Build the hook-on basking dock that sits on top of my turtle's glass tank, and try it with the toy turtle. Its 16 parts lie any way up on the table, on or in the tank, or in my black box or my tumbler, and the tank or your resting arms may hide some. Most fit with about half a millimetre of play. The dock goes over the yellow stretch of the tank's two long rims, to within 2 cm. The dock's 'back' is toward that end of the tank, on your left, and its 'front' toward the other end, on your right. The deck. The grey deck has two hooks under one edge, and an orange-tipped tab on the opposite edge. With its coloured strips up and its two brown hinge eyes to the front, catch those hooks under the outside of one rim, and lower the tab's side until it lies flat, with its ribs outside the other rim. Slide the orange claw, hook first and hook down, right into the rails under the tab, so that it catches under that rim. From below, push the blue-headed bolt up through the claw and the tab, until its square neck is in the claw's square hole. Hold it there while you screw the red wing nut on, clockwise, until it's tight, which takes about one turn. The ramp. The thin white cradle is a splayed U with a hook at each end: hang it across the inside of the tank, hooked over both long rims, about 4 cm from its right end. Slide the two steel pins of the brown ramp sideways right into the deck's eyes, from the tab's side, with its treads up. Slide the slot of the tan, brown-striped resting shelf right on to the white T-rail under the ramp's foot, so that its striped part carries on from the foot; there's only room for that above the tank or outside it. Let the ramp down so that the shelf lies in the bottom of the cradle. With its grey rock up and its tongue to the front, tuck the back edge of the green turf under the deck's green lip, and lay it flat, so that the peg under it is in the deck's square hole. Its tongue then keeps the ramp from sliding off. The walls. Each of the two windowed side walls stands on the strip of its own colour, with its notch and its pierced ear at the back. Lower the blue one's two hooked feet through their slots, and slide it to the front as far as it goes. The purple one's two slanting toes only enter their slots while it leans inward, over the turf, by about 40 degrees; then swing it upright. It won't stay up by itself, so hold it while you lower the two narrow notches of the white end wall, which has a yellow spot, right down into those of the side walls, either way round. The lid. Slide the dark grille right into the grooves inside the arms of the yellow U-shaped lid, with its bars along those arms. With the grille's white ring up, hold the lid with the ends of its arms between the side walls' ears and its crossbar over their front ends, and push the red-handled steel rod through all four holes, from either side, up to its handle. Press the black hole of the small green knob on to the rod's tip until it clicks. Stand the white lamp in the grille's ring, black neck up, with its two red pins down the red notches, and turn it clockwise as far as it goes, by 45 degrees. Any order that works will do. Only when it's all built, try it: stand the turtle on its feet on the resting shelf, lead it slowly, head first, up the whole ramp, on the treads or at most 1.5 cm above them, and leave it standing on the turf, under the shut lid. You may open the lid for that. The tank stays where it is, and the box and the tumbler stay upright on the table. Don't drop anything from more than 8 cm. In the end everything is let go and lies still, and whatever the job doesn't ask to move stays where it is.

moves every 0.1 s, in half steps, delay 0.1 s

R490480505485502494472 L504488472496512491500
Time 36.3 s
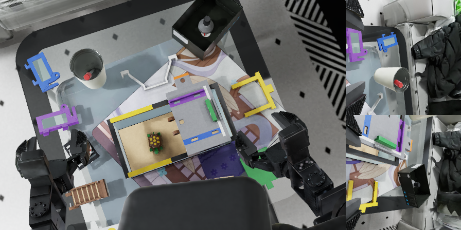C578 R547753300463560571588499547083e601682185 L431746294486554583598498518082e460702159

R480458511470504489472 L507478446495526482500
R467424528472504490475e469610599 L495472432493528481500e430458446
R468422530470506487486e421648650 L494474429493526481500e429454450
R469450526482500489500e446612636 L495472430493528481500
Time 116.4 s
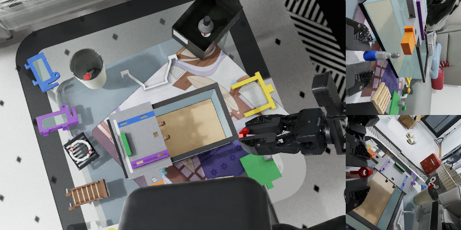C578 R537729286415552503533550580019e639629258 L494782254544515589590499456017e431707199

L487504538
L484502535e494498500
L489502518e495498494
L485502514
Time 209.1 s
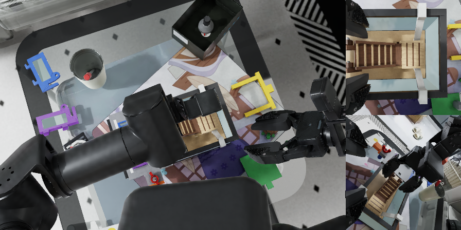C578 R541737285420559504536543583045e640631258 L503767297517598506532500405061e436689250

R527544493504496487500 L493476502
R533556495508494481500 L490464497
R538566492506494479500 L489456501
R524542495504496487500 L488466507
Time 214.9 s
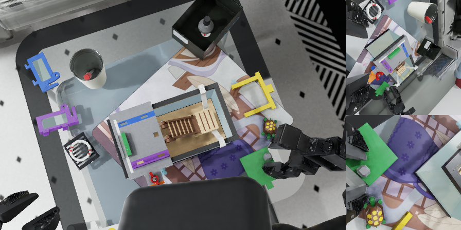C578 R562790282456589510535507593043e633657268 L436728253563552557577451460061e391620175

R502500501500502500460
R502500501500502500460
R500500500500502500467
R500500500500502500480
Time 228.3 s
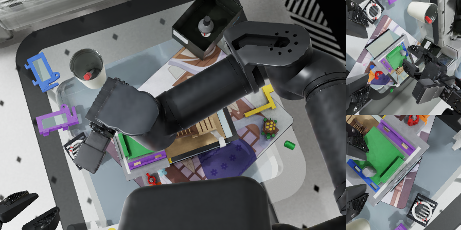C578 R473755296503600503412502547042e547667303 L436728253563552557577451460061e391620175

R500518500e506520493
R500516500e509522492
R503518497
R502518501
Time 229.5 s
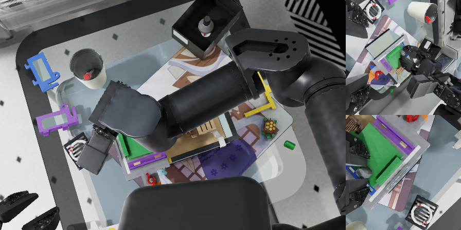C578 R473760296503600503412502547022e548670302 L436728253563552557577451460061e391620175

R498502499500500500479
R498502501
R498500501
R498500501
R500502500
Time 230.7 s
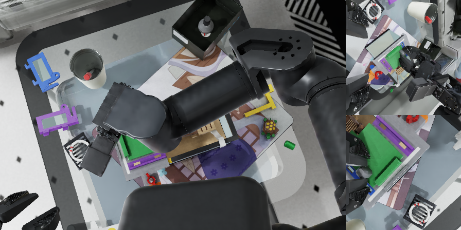C578 R473759295500600503411499545022e550671303 L436728253563552557577451460061e391620175

R499504498499498504490
R499504498
R498504499
R498504499e506514493
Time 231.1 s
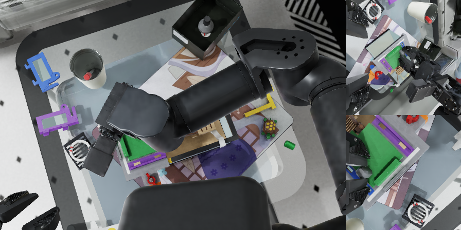C578 R473760295499600502410498544022e552671303 L436728253563552557577451460061e391620175

Re506514493
R500504500
hold
hold
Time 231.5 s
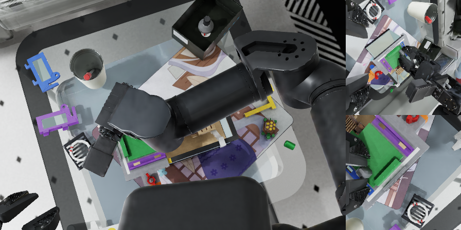C578 R473760295498600502410497544022e552672302 L436728253563552557577451460061e391620175

R504502501
R508502502
R512502503
R512502503
R508502502
R506502502
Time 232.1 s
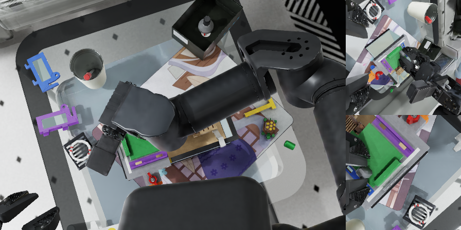C578 R475760295498600502410497544022e554672302 L436728253563552557577451460061e391620175

R504502501
R504502501
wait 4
R500502500
R498502499
R498502499500500500516
R498502499500500500516
R498500499500500500514
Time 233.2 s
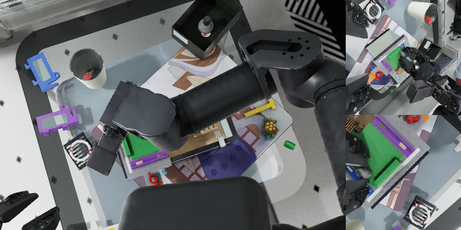C578 R475761295499600502410498544031e554673302 L436728253563552557577451460061e391620175

R496498499499500502506
R496498499
R494498498
R493496496
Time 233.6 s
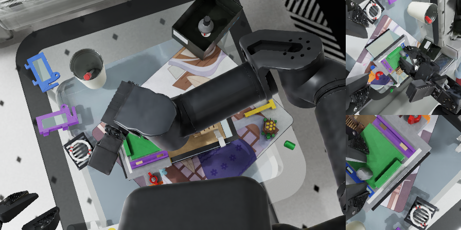C578 R476761296498600502410498544036e554673302 L436728253563552557577451460061e391620175

R492496498
R494496498
R494496498
R494496498
R494496498
R494496498
R495496496
R497498497
hold
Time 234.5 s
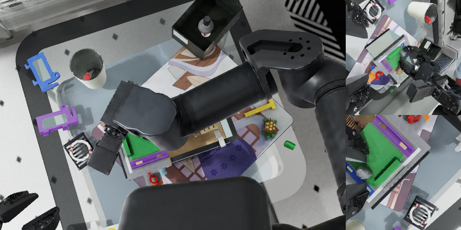C578 R475760295498600502410497544036e554673302 L436728253563552557577451460061e391621175

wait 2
R498490499 L492514527494492505509
R499484498 L484526554489484509509
R500480500501502498500 L488522569491484510507
R501486502 L495512546496490505500
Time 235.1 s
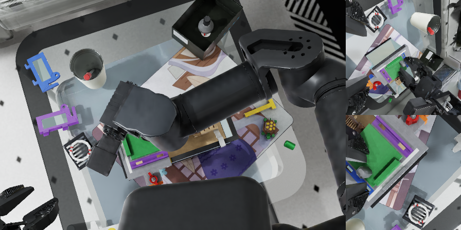C578 R475758295498600502410498544036e554672303 L433733261554560559584453471069e390624176

R499474502 L495512546496490507500
R500460500 L488526557491484510500
R499450502 L489522572491484510500
R499466502 L495512546494490507500
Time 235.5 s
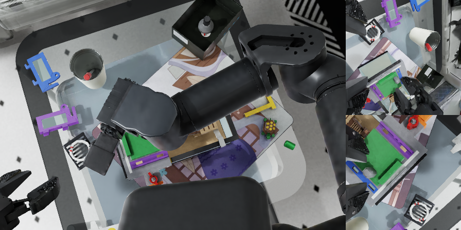C578 R475752295499600502410498544036e556670304 L430739271544568559589458483070e389630178

R507478504493500508500 L494510550496490507500
R517482507485502514500e568514503 L487524559491486510500
R519480512482502518500e580516498 L487522571493484510500
R510486503488500513500 L492510550496490507500
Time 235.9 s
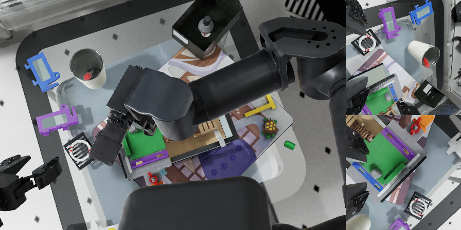C578 R477747296490599494411494545036e564669305 L427744281532574559593464494070e388641181

R509486505488502513500 L494512548496488505500
R512482501483500516500 L485522560493484510500
R519480514482502518500 L488524569493482510500
R508484507490502512500 L492510550496488505500
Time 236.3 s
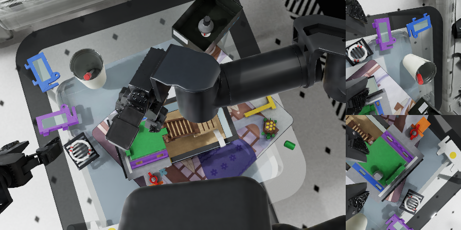C578 R480744298479596484412489546036e575671304 L424748292520579557595471507070e388653186

R510486507490502512500 L494512548496490505500
R512482503485500516500 L483522560494484513500
R520480516482504518500 L489522572495482511500
R512486510488502511500 L496512549496488505500
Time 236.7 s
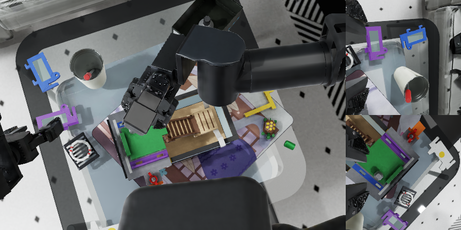C578 R482740298469591474414484548036e585671302 L421753302508583555596478518070e391665194

R513488512490502512500 L494514548498488506500e522552538
R515484506485502516500 L486524556495482511500e531562551
R522484519483504516500 L491528566495480511500
R513490512488502511500 L495514546496488505500
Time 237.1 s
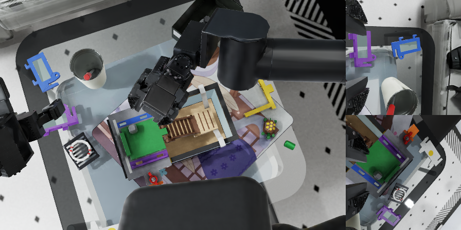C578 R485737300459585466416480550036e593671300 L418757313496585553594486530070e396676204

R513490512488502511500 L495516544496490507500
R514484508485502514500 L484524556494484513500
R520482518485504516500 L493528567493482510500
R513488512488502511500 L495518544496488507500
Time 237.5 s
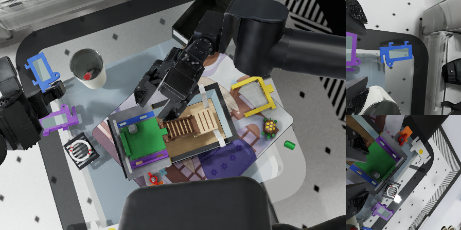C578 R487733301451576458419476553036e598671297 L416762323484587548591494541070e402682215

R516490515486502513500 L493524540498492506500
R518480511480502517500 L485542546496492505500
R524486519483504514500 L491540543496492505500
R522482517482502518500 L489544536
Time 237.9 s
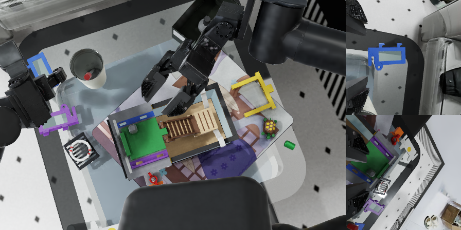C578 R490730303443565450422474556036e601672295 L413769331478587545589499546070e409686226

R525478516477502522500 L486556533
R522488517483504516500 L488546521
R518492516486504511500 L492536521
R516486511486500513500 L491534522
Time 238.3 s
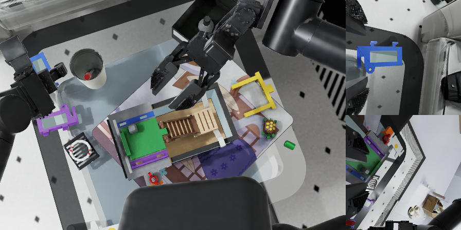C578 R494725305434550443426471561036e602674293 L411778337478587545588499547070e415687233

R516490511488502513500e493522488 L492532519
R512492510489502509500e495520488 L494526515
R508494507491502508500 L497518512
R508490509491502508500 L500508508
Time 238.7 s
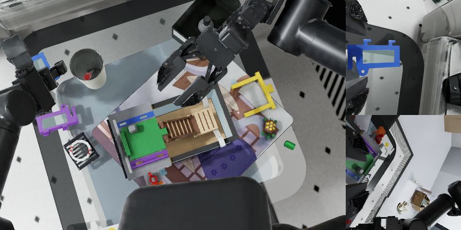C578 R496723307430540440429470563036e601677292 L409784339477587544588499547070e418688238

R510492507490500507500 L501502504
R510492507491500508500
R510492507491500510500
R510492507491502510500
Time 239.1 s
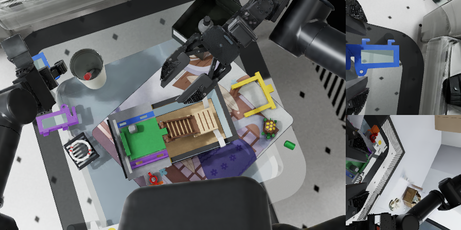C578 R498720307428531437430470565036e600679291 L409784340477587544588499547070e419688238

R510494509491502508500
R507498504495500503500
hold
hold
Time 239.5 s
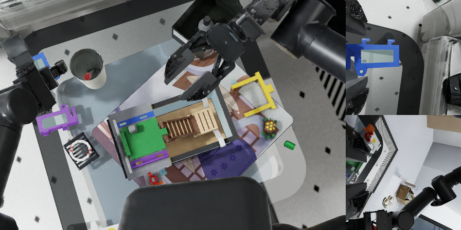C578 R499719308427526437432470566036e599681290 L409785340477587544588499547070e420688239

hold
L495516509
L490534520
L491532516
L495522511
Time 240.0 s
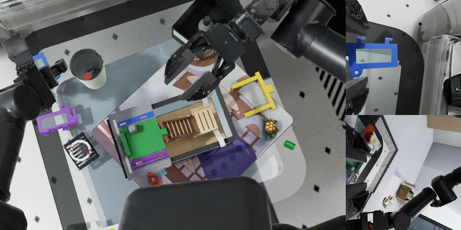C578 R499719308427526437431470566036e599681290 L408789343478587545589499547070e424687244

L493518510
L495518509
L496510505
L498504501
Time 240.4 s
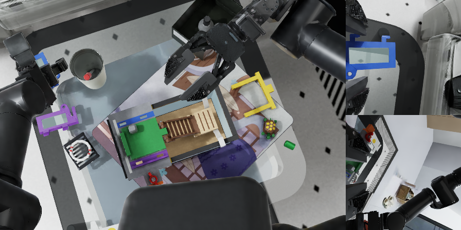C578 R499719308427526437431470566036e599681290 L408793344478587545588499547070e429686249

L498500501500500500460
L500500500500500500460
L500500500500500500460
L500500500500500500460
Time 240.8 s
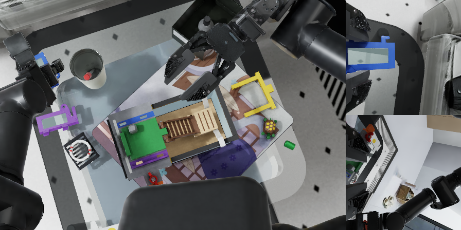C578 R500719308427526437431470566036e599681290 L407793345477587545588499547049e430686249

L501500498500500500460
L501500498500500500460
L499484498
L498466499
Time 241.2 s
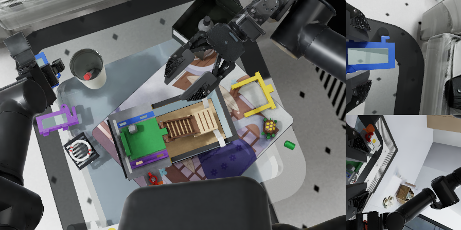C578 R500719308427526437431470566036e599681290 L408792344477587544589500546049e428686248

L498456501
L500456500
L501476498
L500492500
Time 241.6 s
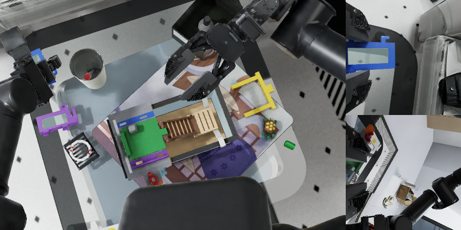C578 R500719308427526437431470566036e599681290 L407784345477586545589499547049e423685244

hold
hold
hold
R515502492507510506486 L513474491494510492490
R530504484513520512486 L526448483487518486490
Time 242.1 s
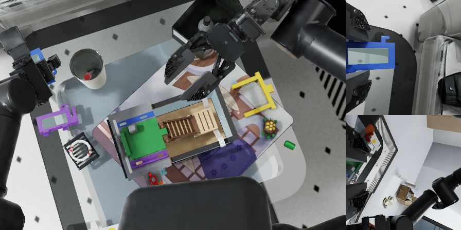C578 R500719308424526440434467568033e602680289 L409783343481588543590498544049e420684244

R535508479511518512489 L515440492491516489490
R529506473511516512500 L516438494491518489490
R527506470513520514500 L525438486487520486490
R527506472509518511500 L517440492491516489490
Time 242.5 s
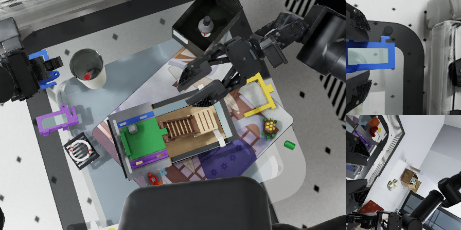C578 R507721305414524455449455573023e612678282 L414771340495593536595493531049e415678244

R492510469505510506500 L519442491491518489490
R460510465505506506500 L525438484489520486490
R456506466503502505500 L518444489491516489490
R478502481 L516444488491518489490
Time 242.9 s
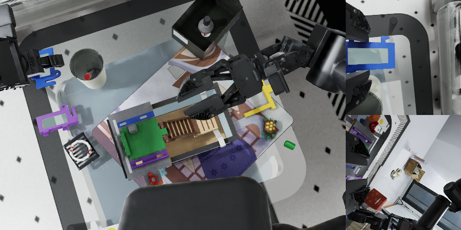C578 R502724299411522461455451575023e616678278 L419760337508595529597486520049e412670248

R495498494 L523440484489520486490
L517444490493516488490
L518444489493518488490
L520442481491522487490
